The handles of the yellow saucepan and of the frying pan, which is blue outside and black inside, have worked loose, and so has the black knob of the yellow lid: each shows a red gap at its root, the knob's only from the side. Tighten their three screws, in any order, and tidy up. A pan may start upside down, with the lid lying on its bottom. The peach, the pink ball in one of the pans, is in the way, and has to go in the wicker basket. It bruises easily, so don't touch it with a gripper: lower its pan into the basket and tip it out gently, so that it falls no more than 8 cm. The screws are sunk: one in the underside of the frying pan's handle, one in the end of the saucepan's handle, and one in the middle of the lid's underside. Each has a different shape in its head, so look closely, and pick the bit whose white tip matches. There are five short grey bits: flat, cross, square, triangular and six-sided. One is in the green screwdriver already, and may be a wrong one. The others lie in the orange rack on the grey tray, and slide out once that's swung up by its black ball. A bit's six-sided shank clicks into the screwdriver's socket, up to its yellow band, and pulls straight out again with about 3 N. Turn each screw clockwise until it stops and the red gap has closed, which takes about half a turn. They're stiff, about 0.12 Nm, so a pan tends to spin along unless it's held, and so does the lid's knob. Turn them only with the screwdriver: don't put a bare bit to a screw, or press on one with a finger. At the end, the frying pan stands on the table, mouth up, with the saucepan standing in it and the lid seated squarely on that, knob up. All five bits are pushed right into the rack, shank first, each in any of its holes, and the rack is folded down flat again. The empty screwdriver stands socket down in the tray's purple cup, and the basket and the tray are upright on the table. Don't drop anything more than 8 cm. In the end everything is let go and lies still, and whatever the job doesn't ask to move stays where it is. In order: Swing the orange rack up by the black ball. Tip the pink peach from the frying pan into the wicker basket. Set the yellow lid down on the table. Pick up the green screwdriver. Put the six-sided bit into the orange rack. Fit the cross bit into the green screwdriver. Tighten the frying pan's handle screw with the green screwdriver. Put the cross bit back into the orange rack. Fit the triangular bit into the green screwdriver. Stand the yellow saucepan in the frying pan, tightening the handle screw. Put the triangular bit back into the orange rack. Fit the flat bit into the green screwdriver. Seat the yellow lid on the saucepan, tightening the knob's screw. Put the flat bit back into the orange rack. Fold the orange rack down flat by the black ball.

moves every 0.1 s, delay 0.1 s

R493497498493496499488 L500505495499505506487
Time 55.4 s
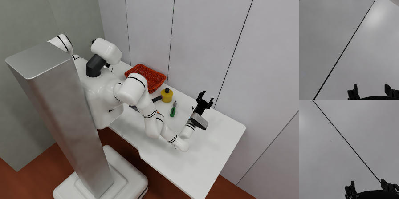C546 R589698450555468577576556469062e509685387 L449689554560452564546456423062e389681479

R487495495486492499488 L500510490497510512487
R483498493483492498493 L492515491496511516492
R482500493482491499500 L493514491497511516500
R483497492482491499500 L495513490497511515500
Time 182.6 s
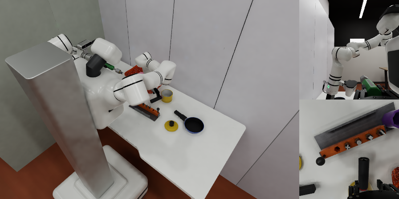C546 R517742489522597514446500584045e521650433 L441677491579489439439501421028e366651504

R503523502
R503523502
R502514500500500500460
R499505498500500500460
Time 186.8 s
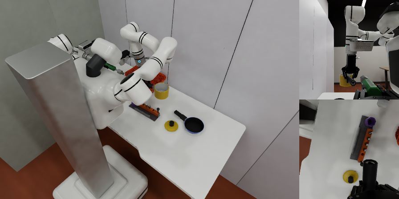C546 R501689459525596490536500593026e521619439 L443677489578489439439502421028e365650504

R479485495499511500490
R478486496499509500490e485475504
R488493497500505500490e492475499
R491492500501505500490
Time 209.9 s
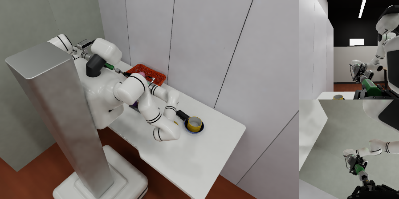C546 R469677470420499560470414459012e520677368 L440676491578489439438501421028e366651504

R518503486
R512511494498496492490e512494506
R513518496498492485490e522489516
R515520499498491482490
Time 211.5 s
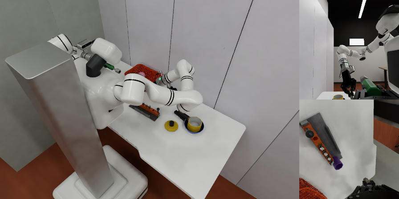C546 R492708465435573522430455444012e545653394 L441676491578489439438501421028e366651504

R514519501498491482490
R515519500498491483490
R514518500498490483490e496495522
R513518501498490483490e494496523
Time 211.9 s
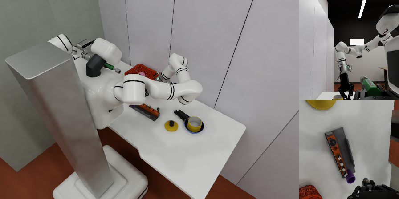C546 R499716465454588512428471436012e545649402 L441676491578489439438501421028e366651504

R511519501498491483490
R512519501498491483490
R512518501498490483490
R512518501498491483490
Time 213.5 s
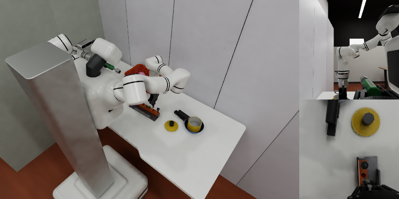C546 R509737465499600500440500420012e536649419 L441676491578489439438501421028e366651504

hold
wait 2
R500511499
R499519498499499499490
R498519497
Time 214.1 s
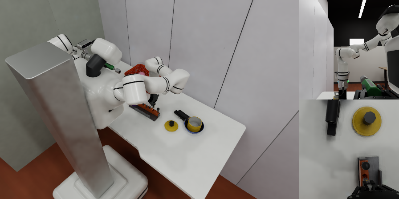C546 R510741465500600500440500420012e536650419 L441676491578489439438501421028e366651504

R497511499
R499510499
R500510500
R500510500
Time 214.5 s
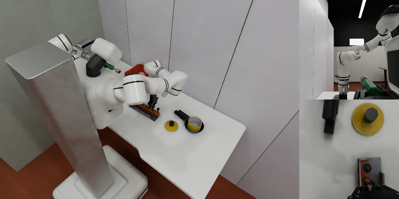C546 R509745465500600500441500420012e534653419 L441676491578489439438501421028e366651504

R499506500
R499505499
R500506500
R499508500
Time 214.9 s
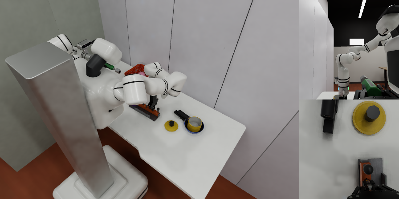C546 R509747465500600500441500420012e533654419 L441676491578489439438501421028e366651504

R499508500
R499505500
R499503500
R500503500
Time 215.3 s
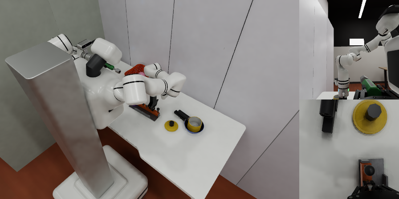C546 R509749465500600499441500419012e533655419 L441676491578489439438501421028e366651504

R500503500
R499503500
R499503500
R500503500
R500503500
R499503500
R499503500
R500503500
R500503500
R500503500
R500503500
R500501500500500500517
R500500500500500500517
R500500500500500500513
hold
R489498508
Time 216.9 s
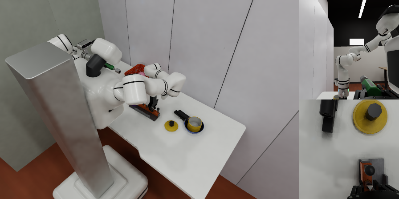C546 R509749465500600499441500419027e531655420 L441676491578489439438501421028e366651504

R477496516
R469496522
R469498522
R468499522
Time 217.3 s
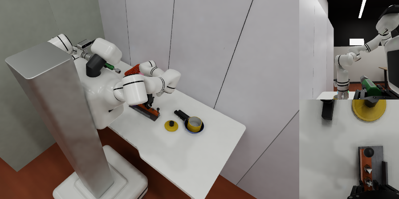C546 R498748474501600499440500420027e523654428 L441676491578489439438501421028e366651504

R467499522
R469501520
R472503519
R483502511
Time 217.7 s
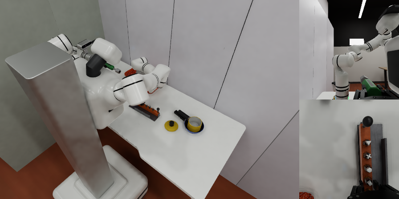C546 R489749481501600499440500420027e515654434 L441676491578489439438501421028e366651504

R492500503
hold
hold
R500499500500500500474
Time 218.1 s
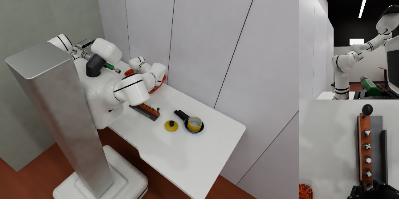C546 R487749481500600499441500420027e511654436 L441676491578489439438501421028e366651504

R500499500500500500474
R500499500500500500486
R500500501500500500489
R500500501500500500489
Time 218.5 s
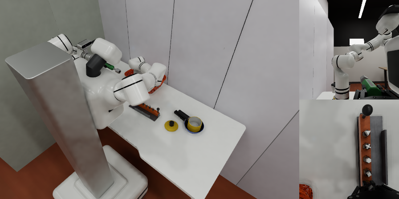C546 R487749481500600499441500420012e511653436 L441676491578489439438501421028e366651504

R500500500500500500489
R499489501
R499478502
R500463503
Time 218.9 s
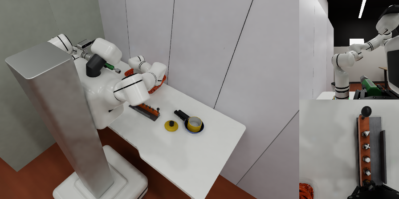C546 R486745482501600499441499419012e513651436 L441676491578489439438501421028e366651504

R500453503
R501454501504500504490
R500459498508500509490
R503471494509502512490
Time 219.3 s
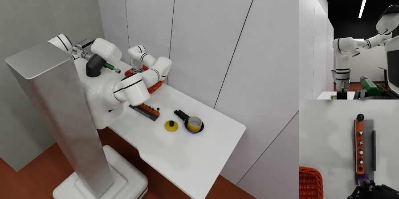C546 R484726482493600505442500419012e521646434 L441676491578489439438501421028e366651504

R502479493510502513490e539504467
R500483492510502514490e535507463
R499482493510502514490
R500482493510501514490
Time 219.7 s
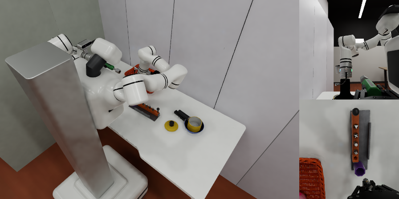C546 R482717480473594520441501419012e535648420 L441676491578489439438501421028e366651504

R499482493510501515490
R499483492509502515490
R498483492509502515490
R498483492510502515490
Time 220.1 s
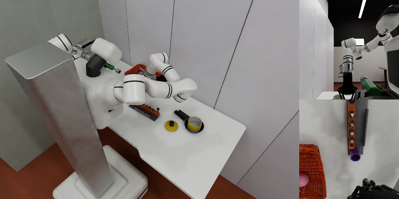C546 R480708477454582534442501419012e541654403 L441676491578489439438501421028e366651504

R498483492510502515490
R497483492509502515490
R496482492509502515490
R496482492509502515490
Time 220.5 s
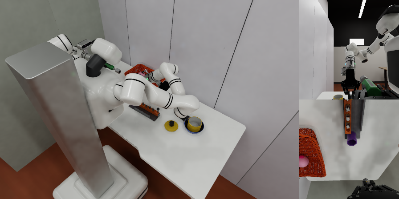C546 R478700474439564546441501419012e540662386 L441676491578489439438501421028e366651504

R496482492510502515490
R495481493510501516490e477523472
R496481493509501517490e475522478
R494480493509501517490
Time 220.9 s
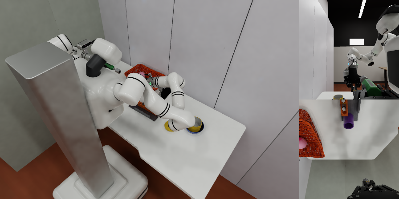C546 R476690471426539555441502419012e531670373 L441676491578489439438501421028e366651504

R494480493509502516490
R495480494509501516490
R495480494510501516490
R495479494510501516490
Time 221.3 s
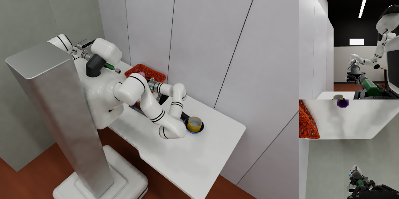C546 R474682469421517559440502420012e523675369 L441676491578489439438501421028e366651504

R495479493510501516490
R498488497505501510490
R500497500501500504490
hold
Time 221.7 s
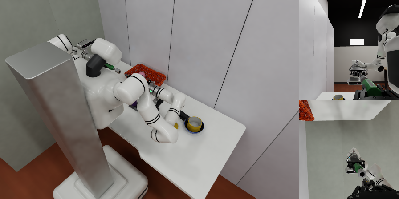C546 R473677467420501560440500420012e517679368 L441676491578489439438501421028e366651504

hold
hold
hold
R488500507499501500490
R479500513498502499490
